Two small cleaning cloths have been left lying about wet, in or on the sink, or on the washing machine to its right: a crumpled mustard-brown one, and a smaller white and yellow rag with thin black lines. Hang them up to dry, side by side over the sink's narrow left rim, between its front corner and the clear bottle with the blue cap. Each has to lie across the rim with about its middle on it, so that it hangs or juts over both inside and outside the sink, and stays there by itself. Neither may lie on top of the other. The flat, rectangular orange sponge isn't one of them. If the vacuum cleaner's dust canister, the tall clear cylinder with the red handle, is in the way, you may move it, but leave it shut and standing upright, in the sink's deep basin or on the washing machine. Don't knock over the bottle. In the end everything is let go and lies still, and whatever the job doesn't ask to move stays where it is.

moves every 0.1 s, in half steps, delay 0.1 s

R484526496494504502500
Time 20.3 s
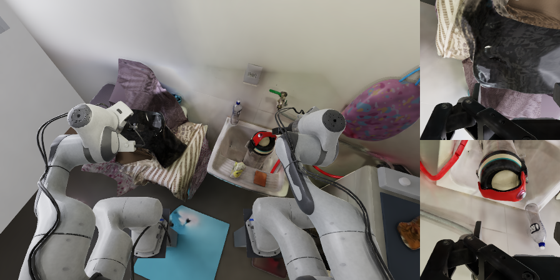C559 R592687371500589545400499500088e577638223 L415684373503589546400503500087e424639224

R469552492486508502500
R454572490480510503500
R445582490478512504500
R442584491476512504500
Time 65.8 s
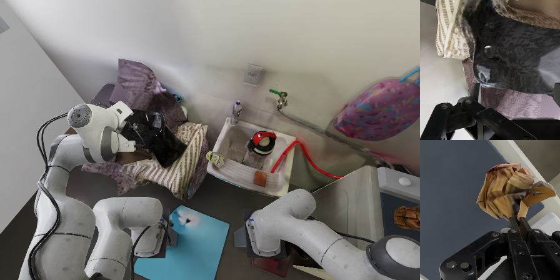C559 R731684283499600500455499589009e625644239 L415684373503589546400503500087e424639224

R420504534499478498492
R416504535501478498492
R413506538502476499492
R403504545502472499492
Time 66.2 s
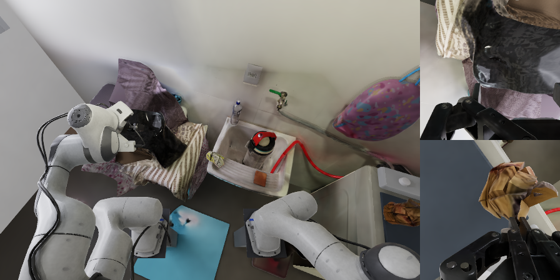C559 R720682288499600499446501584009e619642235 L415684373503589546400503500087e424639224

R419506539504478499492
R415506540504478499492
R410508541504476501492
R401508548506472500492
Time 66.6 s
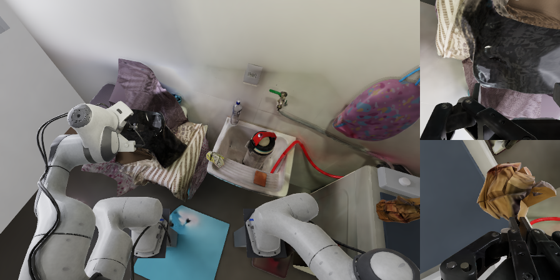C559 R710681293500600498437502578009e613640232 L415684373503589546400503500087e424639224

R417508537506478500492
R413508536505478503492e451502472
R405508539505476503492e453504471
R396508543505472503492
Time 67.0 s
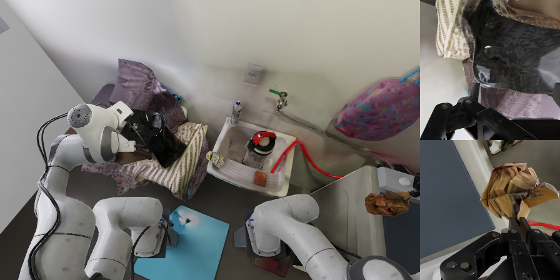C559 R700680298501600498429502570009e609641229 L415684373503589546400503500087e424639224

R412510534502478501492
R408510534503478503492
R402512535503476503492
R393510540504472505492
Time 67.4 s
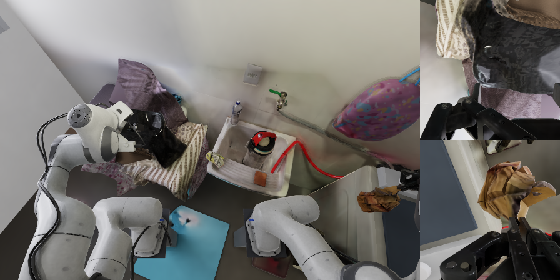C559 R690679304502600499422502562009e606641227 L415684373503589546400503500087e424639224

R409512531503478503492
R407512530503478503492
R401512531503476503492
R392512536501472504492
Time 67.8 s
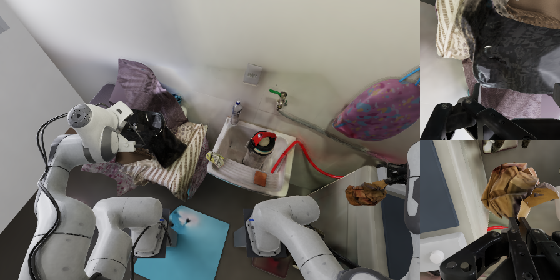C559 R679678310502600499415502553009e604643224 L415684373503589546400503500087e424639224

R408512527501478504492e468506482
R408514527501478504492e469506484
R404516528501476504492
R395516535501474504492
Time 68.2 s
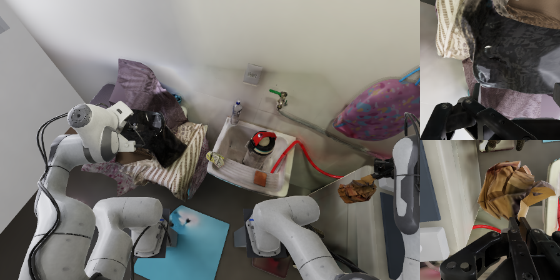C559 R668677315502600500410502543009e603644223 L415684373503589546400503500087e424639224

R410516527501480504492
R408516527499478504492
R405518530499478504492
R394516537499474504492
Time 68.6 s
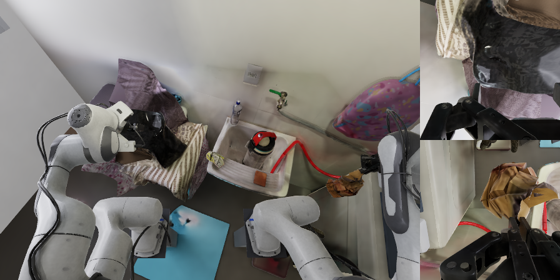C559 R658677320502600500406502534009e602645222 L415684373503589546400503500087e424639224

R410516529499478504492
R409518531499478504492
R405520532500478506492
R396520537500474506492
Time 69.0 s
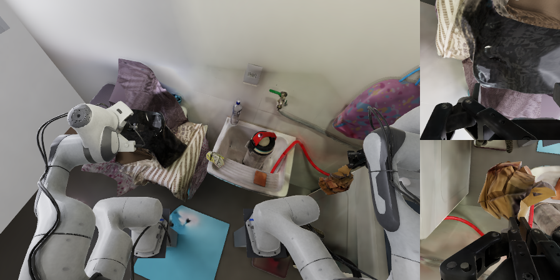C559 R647676325502600500403502523009e602645222 L415684373503589546400503500087e424639224

R412518528501480504492e493502496
R410520529501478504492e493500498
R407520532501478504492
R399522540501474504492
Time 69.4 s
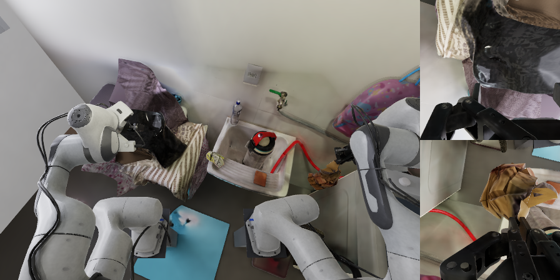C559 R636676330502600500401502513009e604645223 L415684373503589546400503500087e424639224

R416522535501480504492
R415524538501480504492
R411526539501478504492
R400526544501476504492
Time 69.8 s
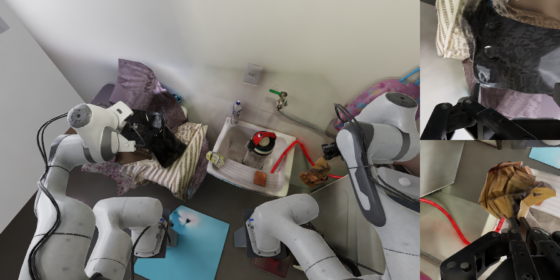C559 R625677335502600500400502501009e606644224 L415684373503589546400503500087e424639224

R416526535499480504492
R417528537499480502492
R414530540497480503492
R404532545497478503492
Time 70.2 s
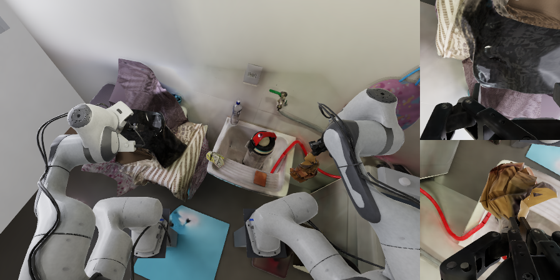C559 R615677340501600501401502489009e609643227 L415684373503589546400503500087e424639224

R421532536497482503492
R419534539497482503492
R416536542497480503492e490462532
R406538544497476503492e490458538
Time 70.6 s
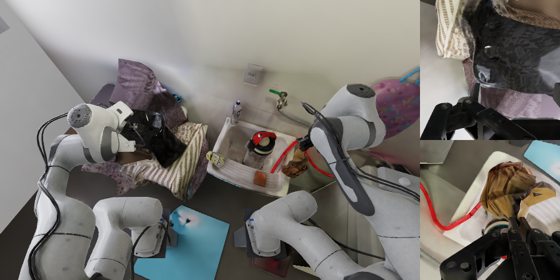C559 R604678346501600502402502478009e612640231 L415684373503589546400503500087e424639224

R425536535495482504492
R425538535494482502492
R421542538495480504492
R410544543495478504492
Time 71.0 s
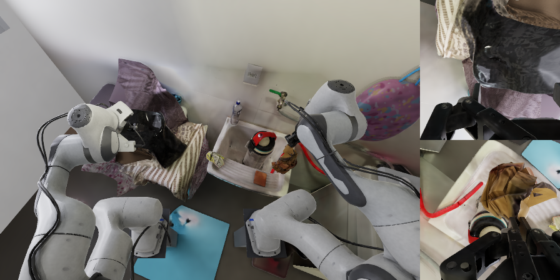C559 R594680352501600502405502468009e613636236 L415684373503589546400503500087e424639224

R426542533495484504492
R425544535494484502492
R423548538495482504492
R414550542495478504492
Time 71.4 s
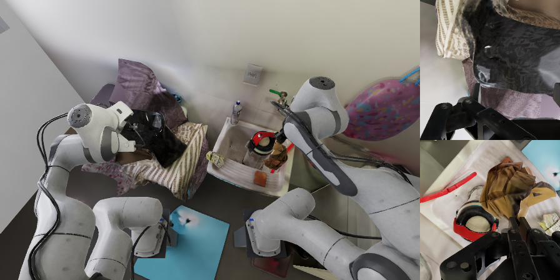C559 R583683358501600502409502458009e614632243 L415684373503589546400503500087e424639224

R432546533495484504492
R430550534494484502492
R429550536495482504492
R420554543495478504492
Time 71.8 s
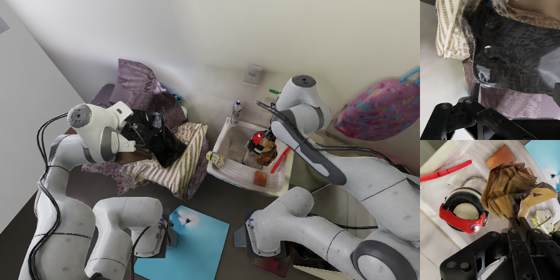C559 R573687364501600503414502449009e613627250 L415684373503589546400503500087e424639224

R436548532495484504492
R437550536492482502492
R436552540492480502492
R428556549493478504492
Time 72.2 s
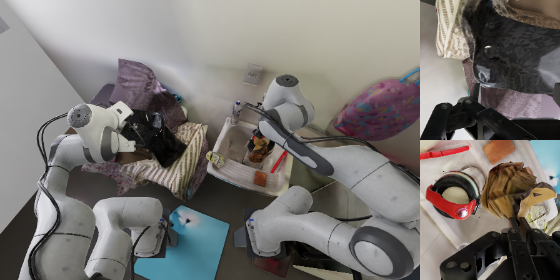C559 R564691370502600503421503439009e611623258 L415684373503589546400503500087e424639224

R443552541493484504492
R446556544493482504492
R447562548493480504492
R442566553493476504492e436466576
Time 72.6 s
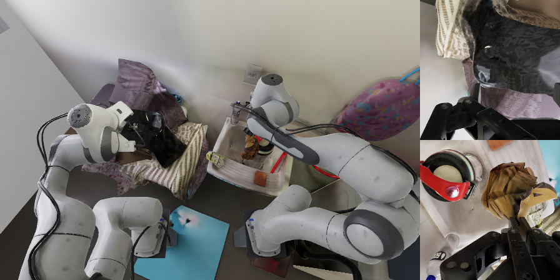C559 R554696376502600503429503430009e606618267 L415684373503589546400503500087e424639224

R455560541492482502492e442472561
R461566546492484502492
R463572554492484502492
R461578561493482504492
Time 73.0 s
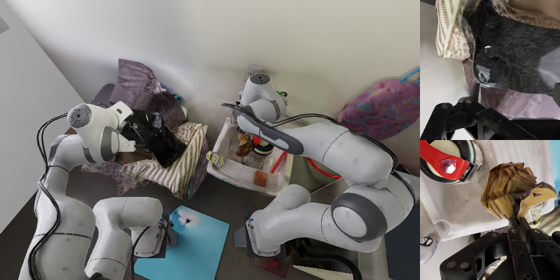C559 R547702383501600503438503422009e600615276 L415684373503589546400503500087e424639224

R472568549495488504492
R481576551494486502492
R486580554494484502492
R488588561495482504492
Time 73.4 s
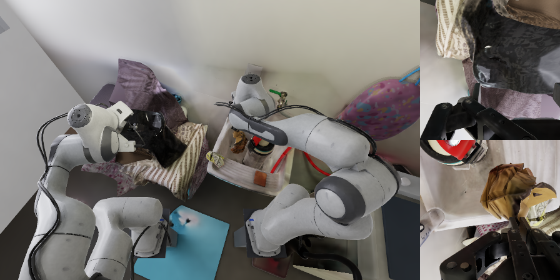C559 R542709391501600503447503415009e592613285 L415684373503589546400503500087e424639224

R493576550494488502492
R497584551494486502492
R497590551494484502492
R496598555495482504492
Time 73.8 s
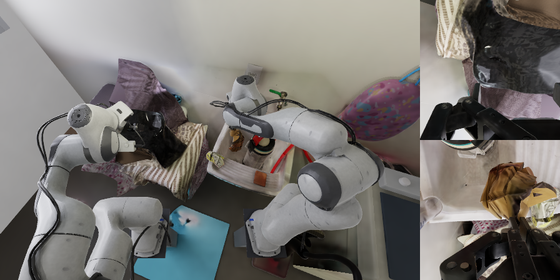C559 R539717398501600502456502410009e584613293 L415684373503589546400503500087e424639224

R502584545496488501492
R503590541496492501492
R502598537
R503600534496498501492
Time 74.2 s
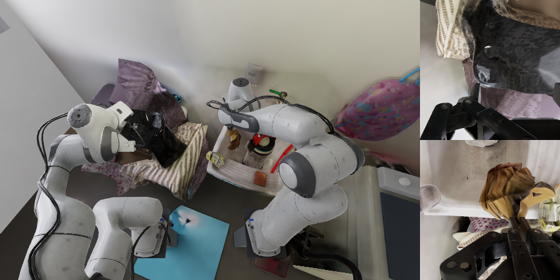C559 R536727405500600501465502406009e574614301 L415684373503589546400503500087e424639224

R507610531
R507612527
R508608523498506501492
R512584515498508501492
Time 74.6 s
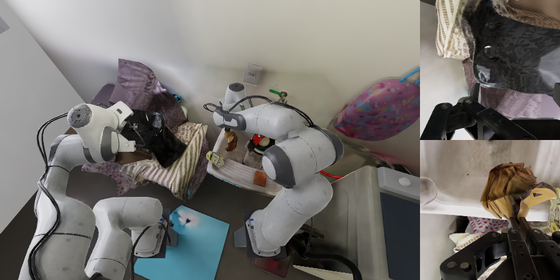C559 R534739409501600501468501405009e565617308 L415684373503589546400503500087e424639224

R513574511499508502492
R515566508497508503492
R516562506497508503492
R520558505499508502492
